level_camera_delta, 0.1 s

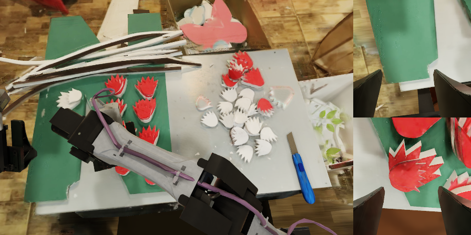R -149 648 129, -2 98 20, 97 -3 23, 66. L -354 523 125, 5 85 53, 100 0 -8, 63. Camera 700, 0 93 37, 100 0 0

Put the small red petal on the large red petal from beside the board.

R495459506504500505501 L500500500500500500501
